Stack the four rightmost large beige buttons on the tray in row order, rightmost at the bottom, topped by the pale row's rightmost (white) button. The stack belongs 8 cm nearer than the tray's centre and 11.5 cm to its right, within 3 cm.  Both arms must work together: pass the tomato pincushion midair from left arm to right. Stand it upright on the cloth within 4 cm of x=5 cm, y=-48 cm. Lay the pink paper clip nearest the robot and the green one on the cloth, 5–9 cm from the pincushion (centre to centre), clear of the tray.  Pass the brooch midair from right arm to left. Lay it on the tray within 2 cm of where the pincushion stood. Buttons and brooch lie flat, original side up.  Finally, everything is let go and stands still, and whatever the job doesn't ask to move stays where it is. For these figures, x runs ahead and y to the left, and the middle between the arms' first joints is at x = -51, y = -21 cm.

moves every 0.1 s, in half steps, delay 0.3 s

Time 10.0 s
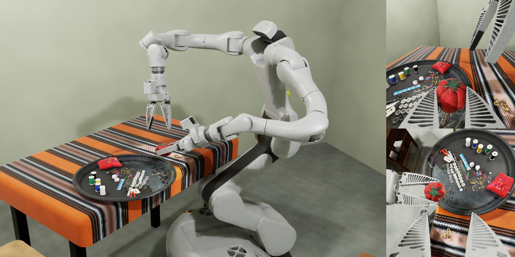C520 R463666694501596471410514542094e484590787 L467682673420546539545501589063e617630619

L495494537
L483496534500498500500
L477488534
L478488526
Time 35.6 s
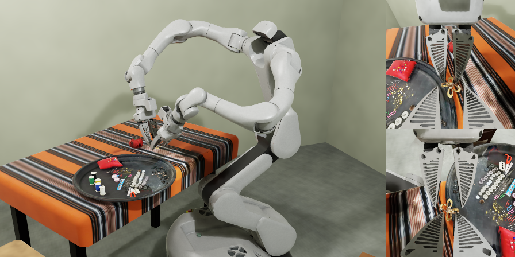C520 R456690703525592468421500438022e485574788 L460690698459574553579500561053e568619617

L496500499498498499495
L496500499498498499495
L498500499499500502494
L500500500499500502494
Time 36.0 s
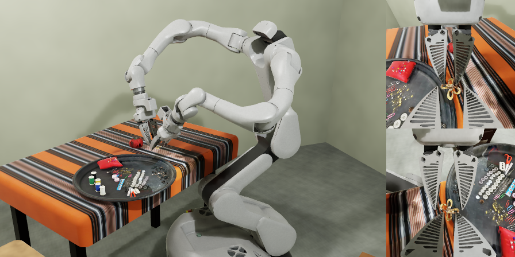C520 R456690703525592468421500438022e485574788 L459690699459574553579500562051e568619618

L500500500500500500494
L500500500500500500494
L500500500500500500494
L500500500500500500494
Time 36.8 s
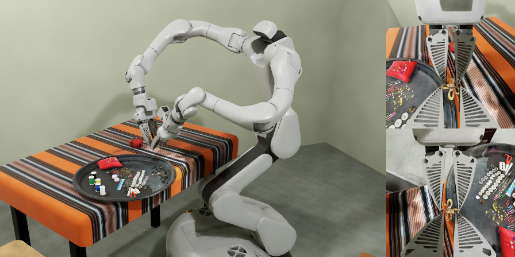C520 R456690703525592468421500438022e485574788 L459690699458574552578500562033e567619618

L500500500500500500494
L500500500500500500494
L502500501500500500494
L502500501500500500494
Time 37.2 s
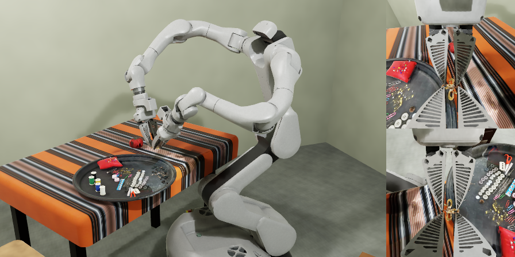C520 R456690703525591468422500438022e485574788 L459690699458574552578501562024e567619618

L502500501500500500495
L502500501500502500495
L502500501500502500507
hold
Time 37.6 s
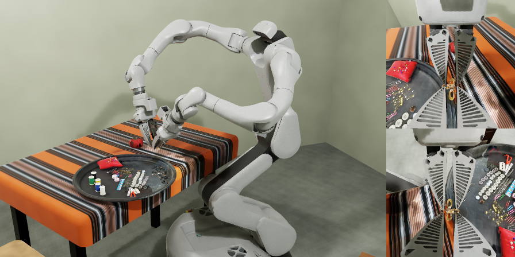C520 R456690703525591468422500438022e485574788 L459690699458574552578501562022e567619618

hold
hold
R499500502500500500529
R499500502500500500529
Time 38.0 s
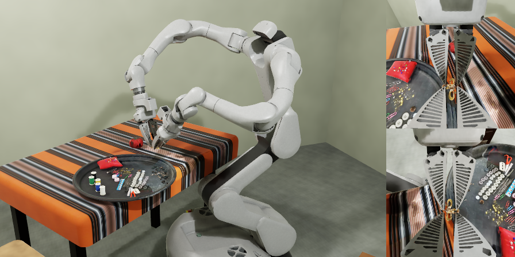C520 R456690703525591468422500438022e485574789 L459690699458574552579501562022e567619618

R500500500500500500518
hold
hold
hold
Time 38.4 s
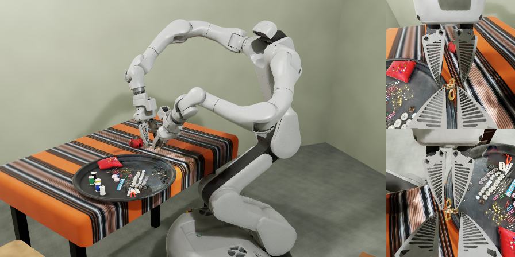C520 R456690703525591468421500438049e485574789 L459690699459574553579500561022e567619618

hold
R489496513 L498500482500498500500
R480492527 L499500463
R476492530500508500500 L500500442500496500500
R479496528498518499500 L501502428500494500500
R483496522498522499500 L503504433
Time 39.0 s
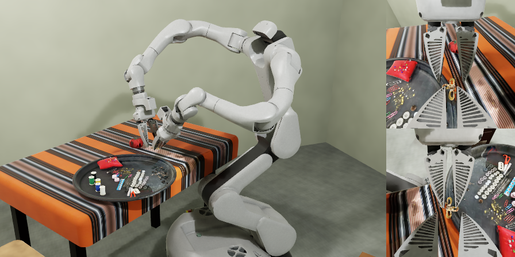C520 R454688704525591467421499438049e485574790 L459690696458574552579501562022e569618617

R490496515496522499500 L505506434501496498500
R492496510496524499500 L503504429
R494496511496526499500 L502506424500494500500
R495496509496526499500 L499506421500494500500
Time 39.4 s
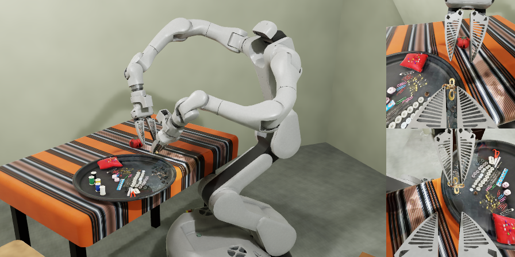C520 R450687708520591462414498449049e486572795 L458690683457574551577501564022e574615613

R495498509496526499500 L503506422501496498500
R495498509496526499500 L501504422498496499500
R497498508496526499500e511502534 L499500421497494501500
R497498508496526499500e511504534 L499500421
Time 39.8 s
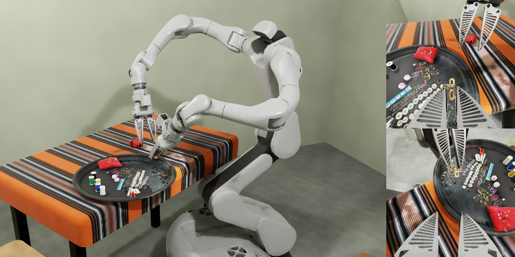C520 R448687708513589456406497465049e488570801 L459691668456574550575500566022e578612611

R497498503496524499500 L501504422500496500500
R497496501496524499500 L499502421500494500500e510498497
R498496499496526499500 L499500421
R499496502496526499500 L504508427501496498500
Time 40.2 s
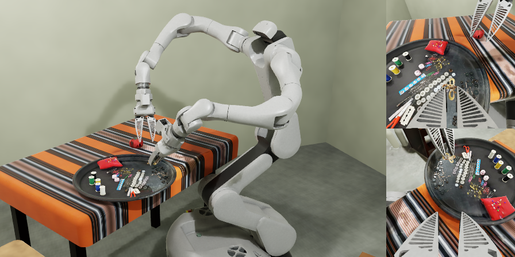C520 R446687709505588452402496483049e489569807 L459691653454574549573501568022e580609609

R499496502496526499500 L504514427501496498500
R497494501494526498500 L500514425500494500500
R498496499494522498500e510514525 L499514438
R498496499496524499500e510516525 L501528458
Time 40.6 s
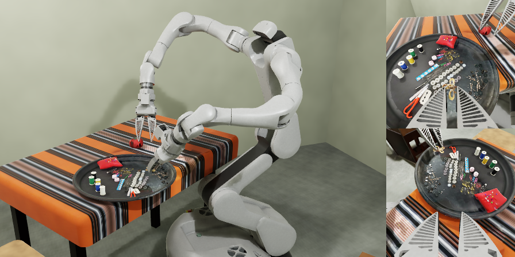C520 R445686709496587450400496502049e491569811 L459691638453574547571500571022e581608609

R503502503497524497500 L501538475
R507504505497520497500 L501540485
R504502501496514499500 L501532492
R504500500496514499500 L503530499
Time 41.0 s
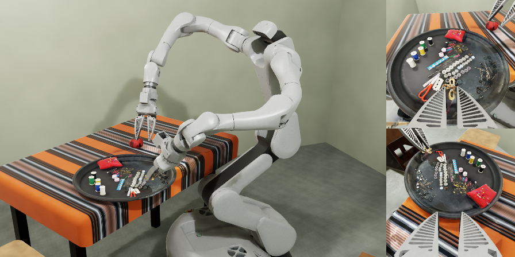C520 R443685709487585449402496519049e493570815 L458696628451574546569501572022e580609609

R503500499496516499500 L502526501
R504500500496516499500 L503524503
R504502500499512497500 L503522503
R507502498499510497500 L504520501
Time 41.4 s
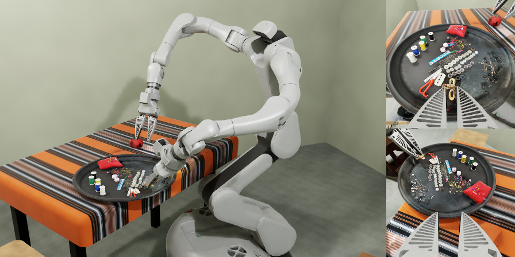C520 R442685709481584448405497530049e494572818 L458701627451574546569501572022e578610610

R507502498499508497500 L504516501
R504502500496518499500 L504514501
R498500499494530498500 L504516501
R505500498494520498500 L504516501
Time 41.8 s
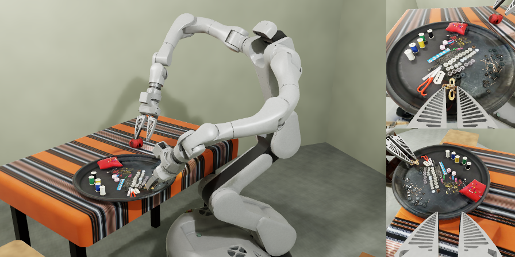C520 R441684710477583449407498538049e495573819 L458704627451574546569501572022e577612611

R508502496498506499500e504514508 L504514501e499494497
R505502498 L504510501e499492497
R508506501 L497498497
R506504502 L496498499500498500527
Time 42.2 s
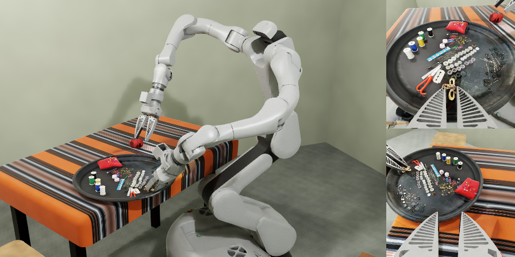C520 R440684709470582450413499550049e495574820 L459707628452574547570500572022e576612611

R506502500 L499500502500498500527
R506502500 L499500502500498500517
R504502500
R504502500
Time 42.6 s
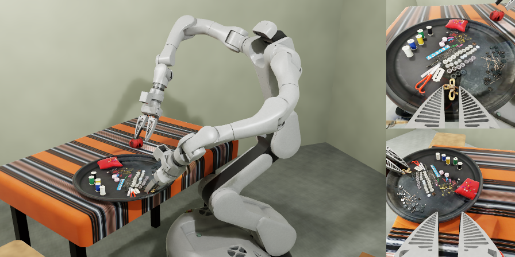C520 R441684710471582451413499550049e495575821 L458706627451574546569501572045e576611611

R504502500 L503500503
R504502500
R504502500
R504502500
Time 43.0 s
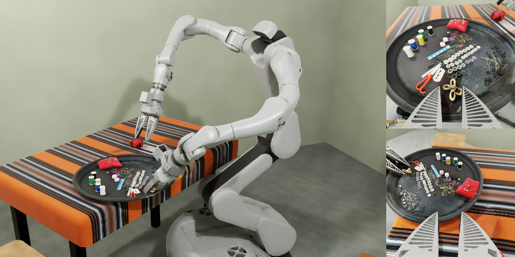C520 R441684710471582451413499550049e495575821 L458706627451574546569501573046e577611611

R504502500
hold
hold
hold
hold
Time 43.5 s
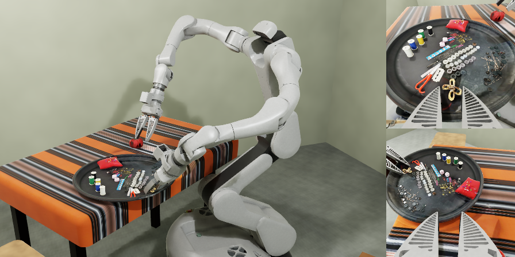C520 R441684709471582451413499550049e495575820 L459707627451574546569501573046e577611611

R500504483498502499495 L501488498
R499508468498504499495 L503476497
R499516446498508499495 L507458492
R497522433500510500495 L513446488
R501522441500508500495 L511452487
R503522441498506499495e478530451 L512456485
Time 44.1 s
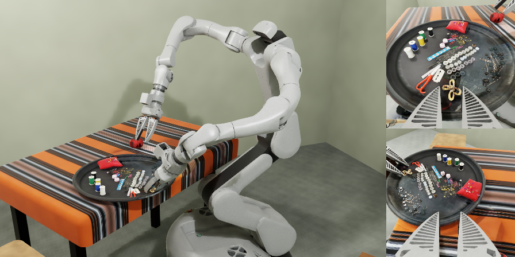C520 R441685704469581451415499552044e493576816 L460703627451574546569500573046e579609610

R499522434498508499495e479536447 L514454486
R503528435498510499495 L513450483
R505532434498510499495 L511462487
R502528430498510499495 L508472490
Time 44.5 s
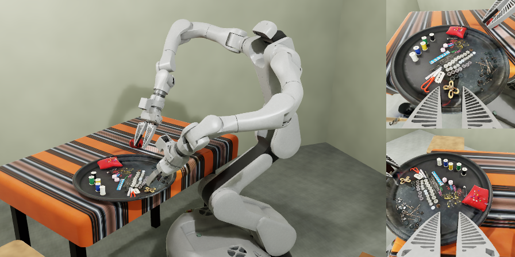C520 R440688691466581452417499556035e488580805 L462694624451574546569500573046e582605608

R502526432500510500495 L507478494
R502518460500506500495 L501484496
R503524474498502499495e499530474 L501492498e497484497
R498530476498504499495 L500496500e494484498
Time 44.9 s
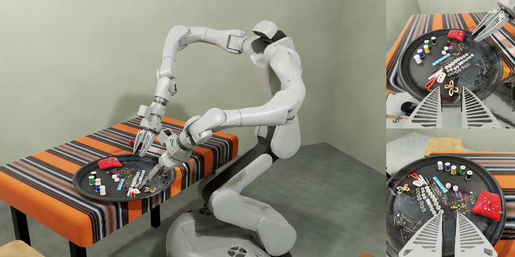C520 R440693678462580454421499562028e485586795 L464688622451574546568500573046e585602607

R498534478500504500495 L494490493
R499526478500502500495 L492490497
R499518480 L498496499
R499512487
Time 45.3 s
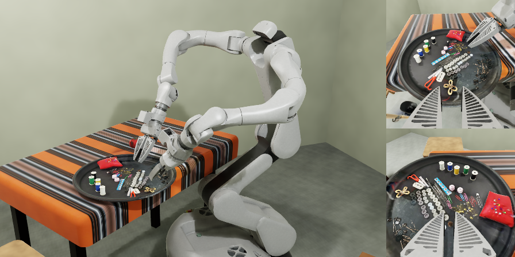C520 R440698673462580454422499563020e484591789 L464687622451574546568500573046e585600606

R499510491
R498510493
R498510493
R496510492
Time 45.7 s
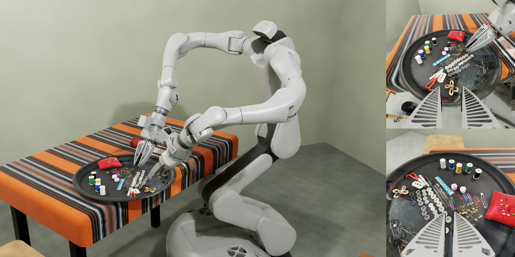C520 R440701671461580454423499563017e485594785 L464687622451574546568500573046e585600606

R496510494
R498510495
R498508495 Le494488498
R497504497 Le494488498
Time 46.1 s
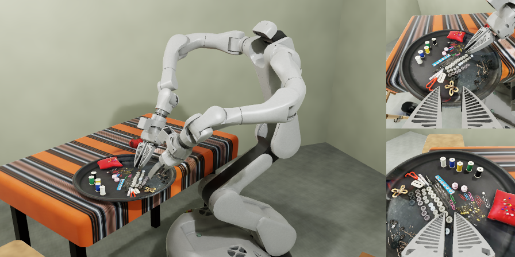C520 R440703670462580454423499563017e485595784 L464687622451574546569501573046e585600606

R496502499 L494492493
L495494496
hold
hold
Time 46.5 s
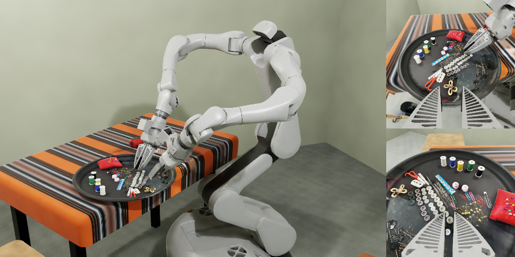C520 R440704669462580454423499563017e485596784 L464687622451574546569500573046e584599606

hold
Re497472486
Re495446473
R495484490e495430462
R493478485e499430457
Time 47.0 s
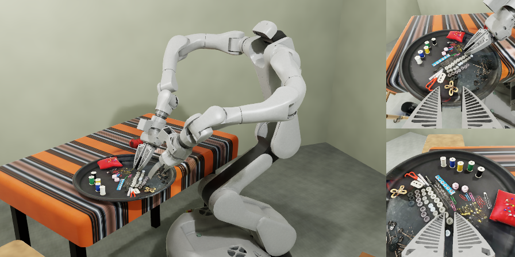C520 R441706670462580454423499563017e485593782 L464687622451574546569500573046e584598606

R497482486e505434453
R499482487e508436450
R500484487e511440447
R500486489
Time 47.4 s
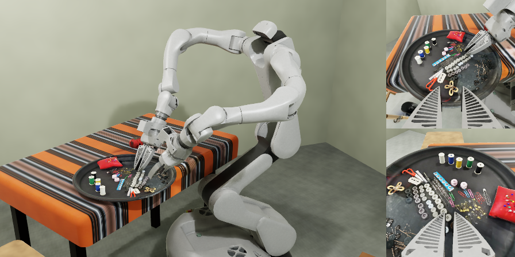C520 R440706671462580454423500564017e485583776 L464687622451574546569500573046e584598606

R502488490
R503496499
hold
hold
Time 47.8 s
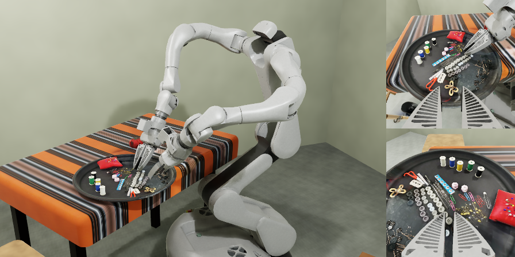C520 R440704669461580453422499563017e486575769 L464687622451574546569500573046e584599606

hold
hold
hold
hold
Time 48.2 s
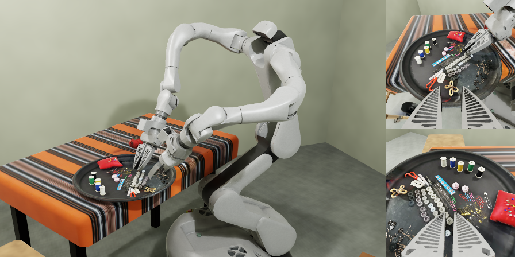C520 R440704669461580454423499563017e486575769 L464687622451574546569500573046e584599606

R499502502
R499504502
R499506502
R500508500
R500508500
R500508500
R500506500
R500506500
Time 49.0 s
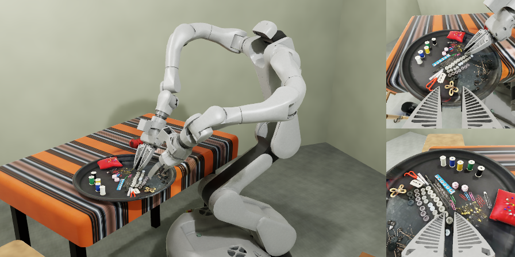C520 R440704669461580454423499564017e486575769 L464687622451574546569500573046e584598606

R498504499
R498504499
hold
hold
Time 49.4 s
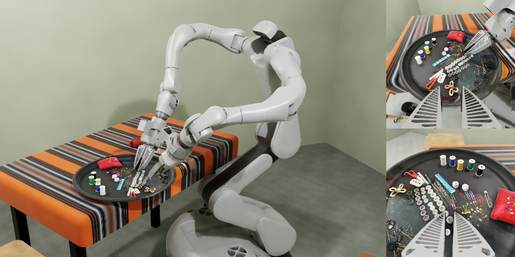C520 R440705669461580454423500564017e486576769 L464687622451574546569500573046e584598606

hold
R497504501
R497506501501502498500
R500506500
R503506497
R506504496
R505504498
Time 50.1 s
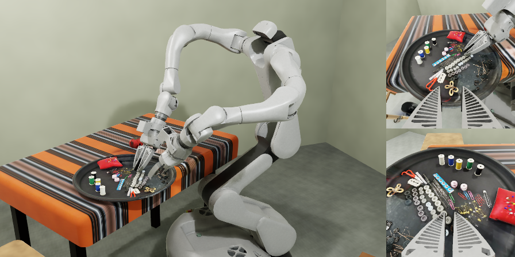C520 R439706670461580454423499564017e486577769 L464687622451574546569500573046e584598606

R505504498
R505504498
R505504498
R505504498
R507504498
R507504498
R507504498
R507504498
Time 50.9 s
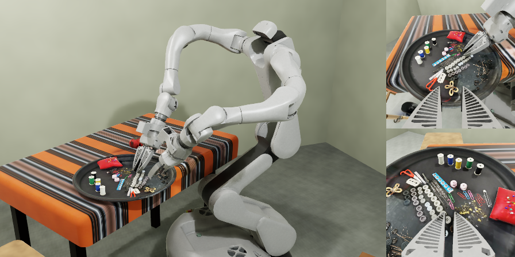C520 R439707669461580454424499564017e486577768 L464687622451574546569500573046e584598606

R507504498
R507504498
R509504499
R509504499
R509504499
R509504499
R509504499
R509504499
R509504499
R509502499
R507502498
R507502498500498500495
R509502499500498500495
R508502501501500498495
R504502501501500498495
R504502501501500498495
R504502501500500500495
R506502500
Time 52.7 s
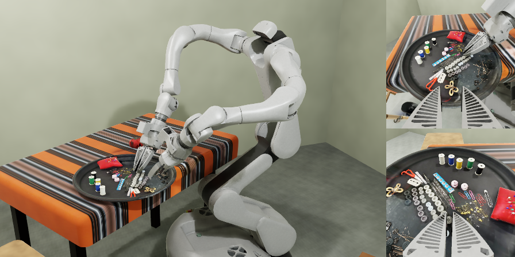C520 R439707669461580454423499564008e486577768 L464687622451574546569500573046e584598606

R506502500
hold
hold
R502496501
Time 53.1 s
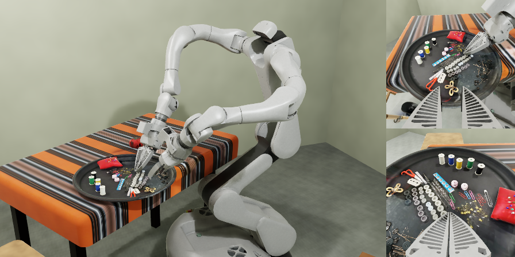C520 R439707669461580454423499564000e486577768 L464687622451574546569500573046e584598606

R502488501
R500476506
R497466509
R489474534
R488486551
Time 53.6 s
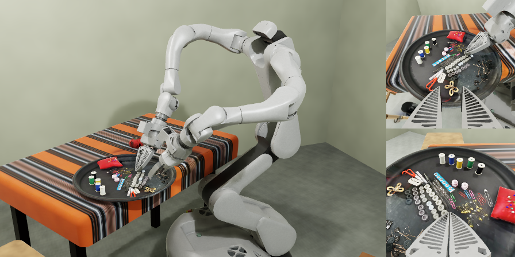C520 R440705670461580454423500564000e486576770 L464687622451574546569500573046e584598606

R489492543
R491490531
R491492531
R490494528
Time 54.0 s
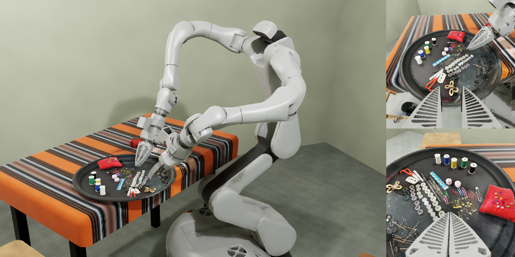C520 R439703678461580455423499564000e485572774 L464687622451574546569500573046e584598606

R492494521
R494494517
R495494513
R495494509
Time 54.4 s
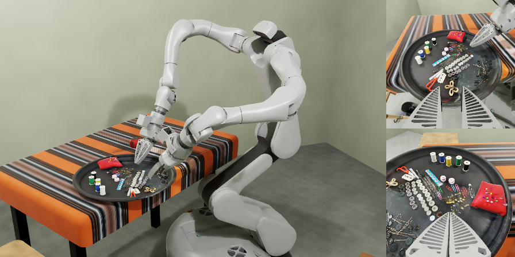C520 R437703683461580455424499564000e485570778 L464687622451574546569500573046e584598606

R495498507e498508518
R498502506e498512518
R502508507
R502508505
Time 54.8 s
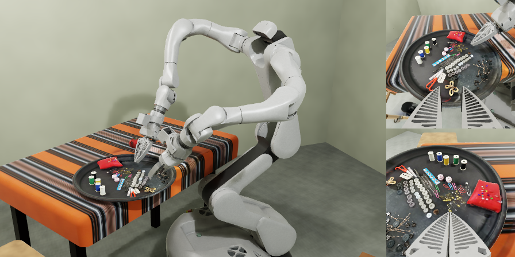C520 R436702686461580454423499564000e485570780 L464687622451574546569500573046e584598606

R501504503
hold
hold
hold
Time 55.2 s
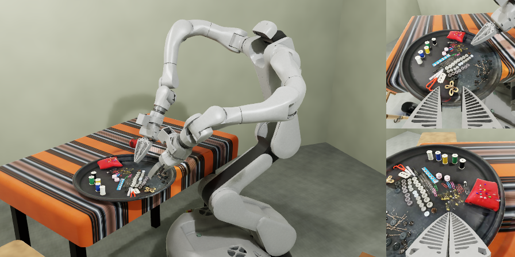C520 R436704687461580454423499564000e485571782 L464687622451574546569500573046e584598606

hold
R500494500
R500486500
R502480490500500500515
R503478480500500500515
R509486452501504498511
R511492440
R514500445500504500500
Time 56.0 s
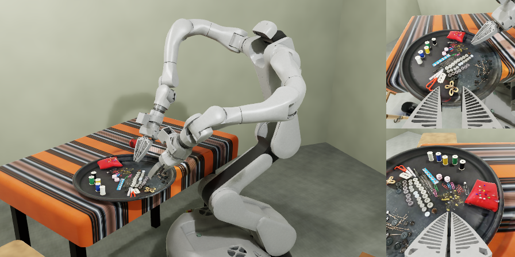C520 R437701686461580454423500564012e485570781 L464687622451574546569500573046e584598606

R511504457
R510504461
R508502467
R507504475501504498500
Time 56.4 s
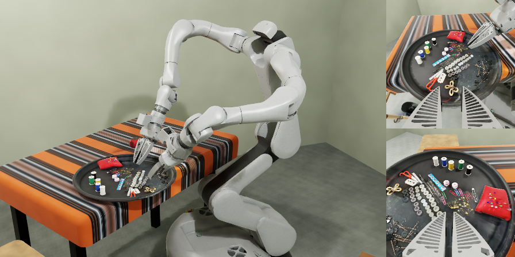C520 R439700676460580455425500566013e485572775 L464687622451574546569500573046e584598606

R506502479
R505500487
R505504493
R502508494
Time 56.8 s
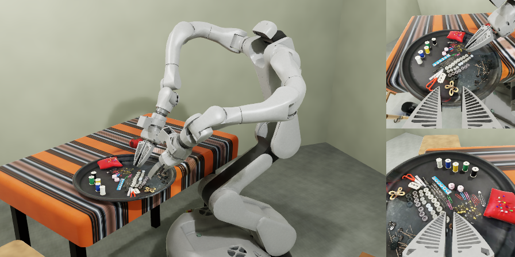C520 R440701671460580456426500567013e485574772 L464687622451574546569500573046e584598606

R503510492
R501508492
R501508492
R500506494
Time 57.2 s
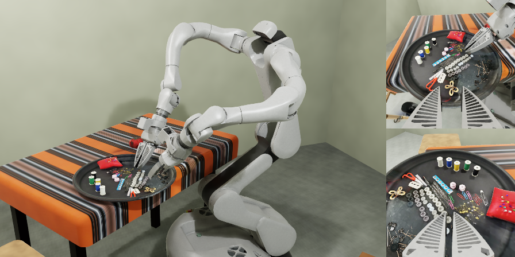C520 R440703670460580456426500567013e485575771 L464687622451574546569500573046e584598606

R500502494
R498498495
R498496495
R500496496
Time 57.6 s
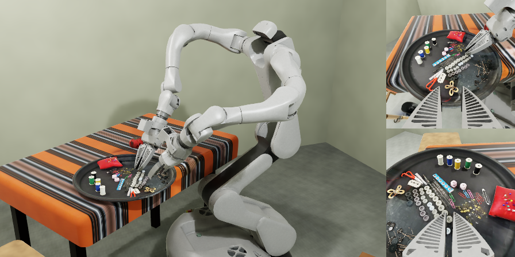C520 R440705670460580456426500567013e485577770 L464687622451574546569500573046e584598606

R501496496
R500496496
R500496496
R501496496
R500496496
R500496496
R500496496
R500496496
R500496496
R501502496
R501506496
R501508498
R501506498
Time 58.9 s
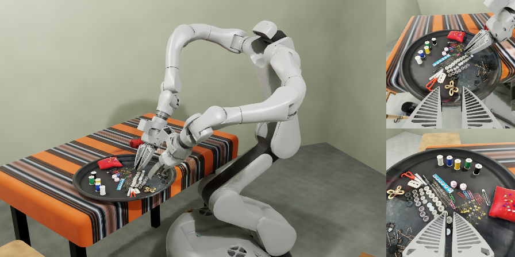C520 R440704670460580456426500567013e485577770 L464687622451574546569500573046e584598606

R500506500
R500506500
R500504500
R500504500
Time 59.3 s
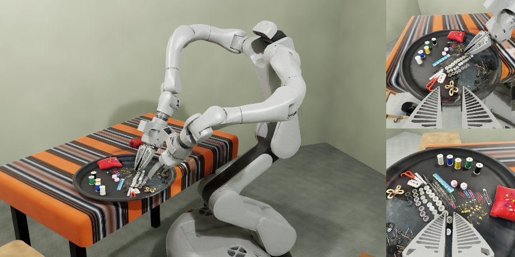C520 R440706669460580456426500567013e485578769 L464687622451574546569500573046e584598606

hold
R500504500
R499504502
R497504501
R497504501
R499504502
R501504503
